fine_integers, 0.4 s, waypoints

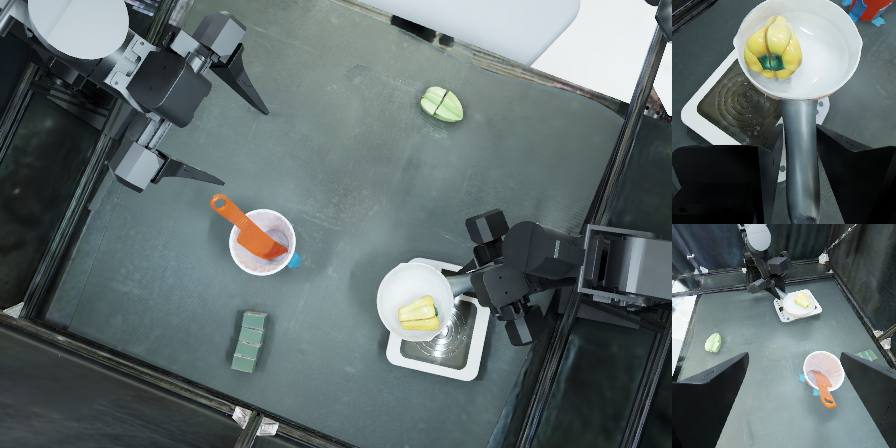R 58 -119 311, 12 76 -63, 98 -17 -2, 86. L 95 229 94, 38 -42 -82, -75 -66 -1, 24. Camera 136 25 774, -8 -3 -100, -37 93 0
5825,-11873,31119,-18597,-15505,-8667,8600,9494,22921,9412,25417,-11600,7937,2367

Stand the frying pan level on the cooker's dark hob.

5825,-11873,31122,-18591,-15495,-8674,8600,11269,28268,6671,26673,-9495,8381,0
